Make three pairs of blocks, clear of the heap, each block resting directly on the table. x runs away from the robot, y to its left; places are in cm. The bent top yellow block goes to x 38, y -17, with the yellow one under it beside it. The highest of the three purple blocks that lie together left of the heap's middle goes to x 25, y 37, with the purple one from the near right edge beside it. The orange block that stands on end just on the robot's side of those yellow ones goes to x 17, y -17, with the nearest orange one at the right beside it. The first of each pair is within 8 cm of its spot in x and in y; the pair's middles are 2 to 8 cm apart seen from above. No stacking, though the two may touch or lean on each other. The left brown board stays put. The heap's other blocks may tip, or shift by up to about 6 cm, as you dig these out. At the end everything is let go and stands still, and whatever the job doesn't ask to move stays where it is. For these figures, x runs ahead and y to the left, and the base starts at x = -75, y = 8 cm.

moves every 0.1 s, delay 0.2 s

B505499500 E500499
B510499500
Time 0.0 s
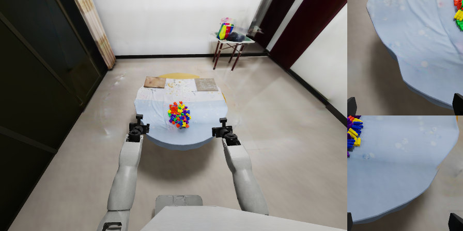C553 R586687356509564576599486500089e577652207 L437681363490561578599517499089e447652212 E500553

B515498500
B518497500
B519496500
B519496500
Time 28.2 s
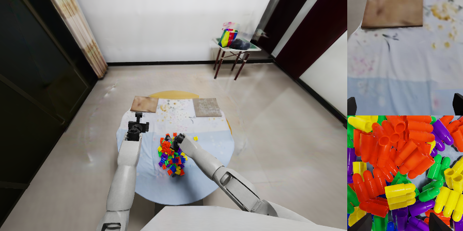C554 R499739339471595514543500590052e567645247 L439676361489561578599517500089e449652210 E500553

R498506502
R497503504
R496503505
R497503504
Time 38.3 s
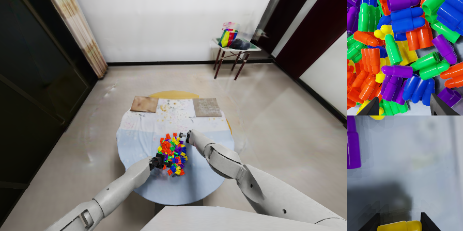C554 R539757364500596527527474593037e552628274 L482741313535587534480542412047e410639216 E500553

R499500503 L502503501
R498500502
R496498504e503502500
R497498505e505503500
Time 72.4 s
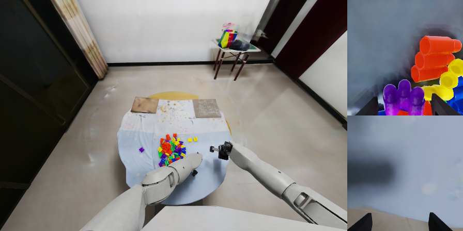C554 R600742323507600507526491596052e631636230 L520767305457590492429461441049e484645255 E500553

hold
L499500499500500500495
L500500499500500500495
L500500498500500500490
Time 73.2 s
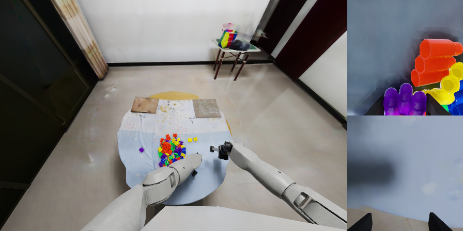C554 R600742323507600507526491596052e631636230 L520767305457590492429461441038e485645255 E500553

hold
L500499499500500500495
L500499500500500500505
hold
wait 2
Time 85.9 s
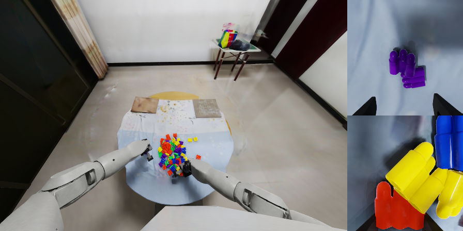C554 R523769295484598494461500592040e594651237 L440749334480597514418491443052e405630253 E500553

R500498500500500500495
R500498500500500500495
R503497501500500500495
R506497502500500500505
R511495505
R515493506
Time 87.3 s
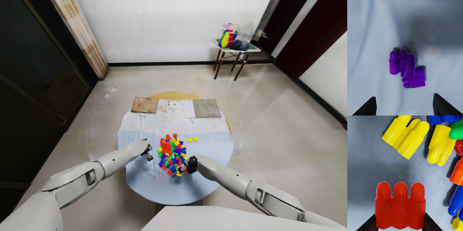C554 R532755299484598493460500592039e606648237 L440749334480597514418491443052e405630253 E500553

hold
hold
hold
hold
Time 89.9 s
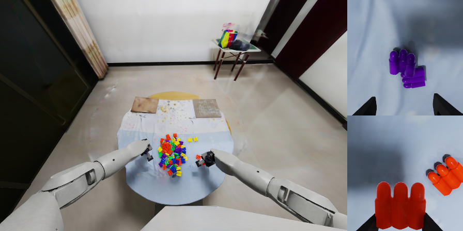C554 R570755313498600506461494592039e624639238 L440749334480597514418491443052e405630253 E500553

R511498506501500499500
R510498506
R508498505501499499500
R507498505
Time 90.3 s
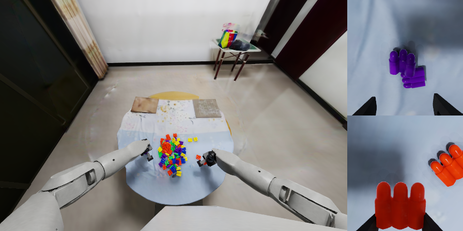C554 R573755314499600506462494592039e625638238 L440749334480597514418491443052e405630253 E500553

R505498504
R503498503
R501498502
R501498502
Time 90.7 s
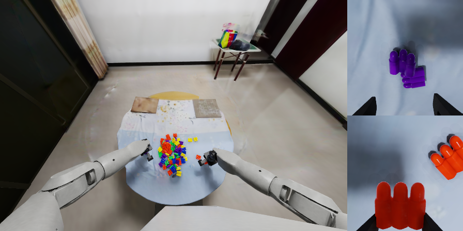C554 R575755315499600506461494592039e625638239 L440749334480597514418491443052e405630253 E500553

R501498502
R501498501
hold
hold
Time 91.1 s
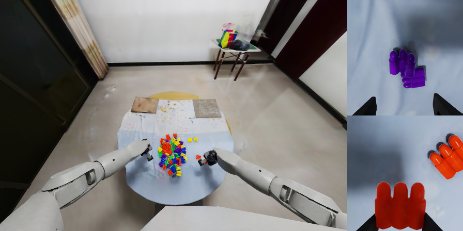C554 R575755315499600507461494592039e625638239 L440749334480597514418491443052e405630253 E500553

hold
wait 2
R498509503
R497517506
R496519506
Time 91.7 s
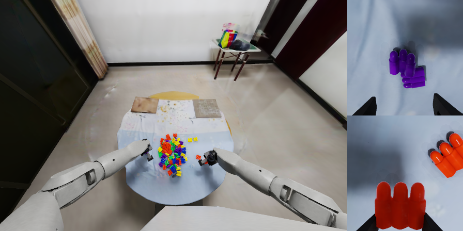C554 R576756316499600507461493592039e624638239 L440749334480597514418491443052e405630253 E500553

R491512504
R492509502
R496509501
R498508501
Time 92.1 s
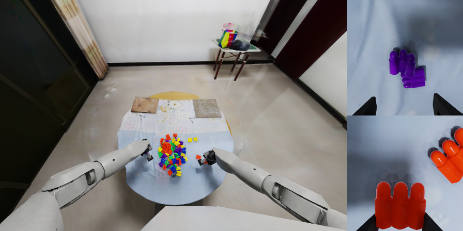C554 R575762318499600507461493592039e620640241 L440749334480597514418491443052e405630253 E500553

R499507499
R497507499
R497507500
R496506500
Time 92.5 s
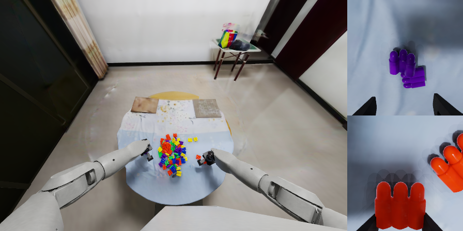C554 R575765318500600507461493592039e617642242 L440749334480597514418491443052e405630253 E500553

R496503500
R497501501
R497499501
R498499500
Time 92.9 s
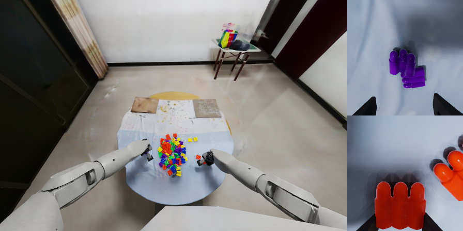C554 R575767318500600507461493592039e615642242 L440749334480597514418491443052e405630253 E500553

R498499500
hold
R498499500
hold
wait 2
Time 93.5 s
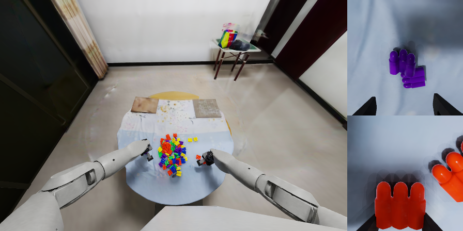C554 R575767318499600507461493592039e615642242 L440749334480597514418491443052e405630253 E500553

hold
hold
R500499500501501500517
R500499500501500500517
R501499499500500500511
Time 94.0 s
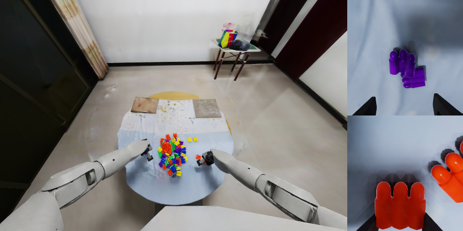C554 R575767318499600507461493592045e615642242 L440749334480597514418491443052e405630253 E500553

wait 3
R500497499
R500495500
R501485499
R502476498
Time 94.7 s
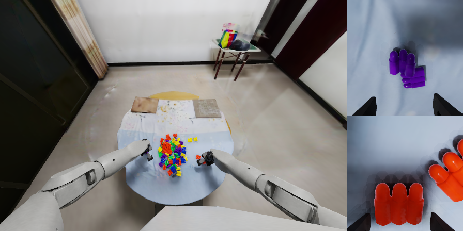C554 R574767319499600508461492592055e616642242 L440749334480597514418491443052e405630253 E500553

R503464498
R505458497
R505452495
R505450492
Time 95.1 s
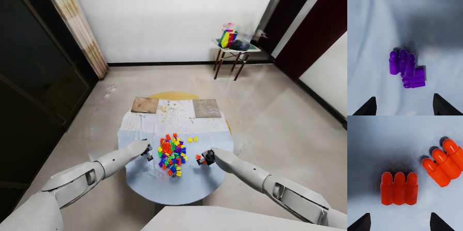C554 R573754318499600507461493592055e624638240 L440749334480597514418491443052e405630253 E500553

R504450488
R504450487
R504470492
R504490497
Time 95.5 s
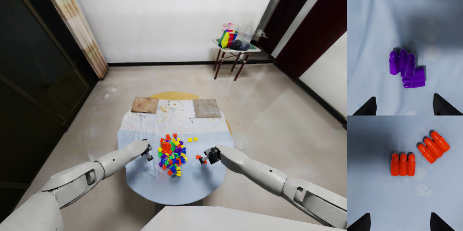C554 R574734314500600507461493592055e635632237 L440749334480597514418491443052e405630253 E500553

R502501498
R499501497
R499500498
R499500498
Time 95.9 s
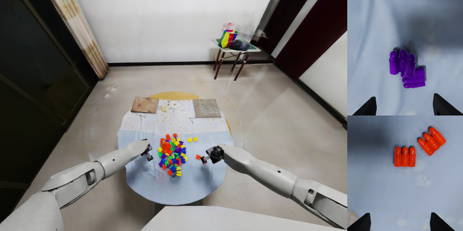C554 R575731314500600508461493592055e638629236 L440749334480597514418491443052e405630253 E500553

hold
hold
hold
hold
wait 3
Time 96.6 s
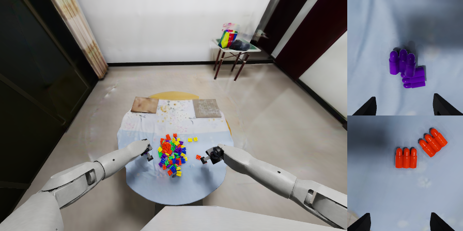C554 R575731314500600508461493592055e638629236 L440749334480597514418491443053e405630253 E500553

hold
hold
hold
hold
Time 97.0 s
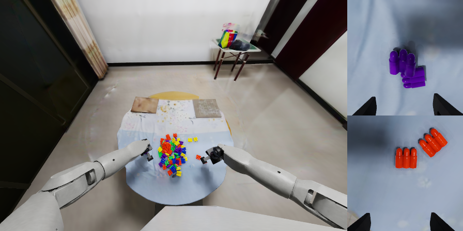C554 R575731314500600508461493592055e638629236 L440749334480597514418491443053e405630253 E500553

hold
hold
hold
hold
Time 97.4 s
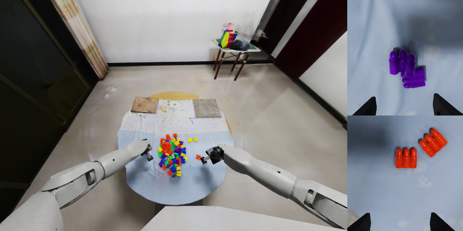C554 R575731314500600508461493592055e638629236 L440749334480597514418491443053e405630253 E500553

done
